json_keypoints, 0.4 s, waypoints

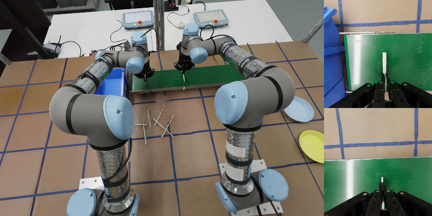R 697 -136 106, 0 0 -100, -2 -100 0, 4. L 661 112 109, 1 0 -100, 1 -100 0, 6. Camera 9 54 946, 46 -3 -89, -10 -100 -2
{"right": {"points": [696.8, -136.4, 225.7, 697.4, -124.3, 105.7, 697.1, -147.9, 105.6]}, "left": {"points": [660.3, 111.4, 229.4, 661.3, 98.9, 109.3, 661.0, 124.6, 109.4]}}

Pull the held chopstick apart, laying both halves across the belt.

{"right": {"points": [698.2, -136.8, 218.4, 698.6, -126.5, 98.5, 698.4, -146.5, 98.4]}, "left": {"points": [661.6, 111.5, 220.9, 662.2, 101.9, 100.9, 662.0, 121.9, 100.9]}}
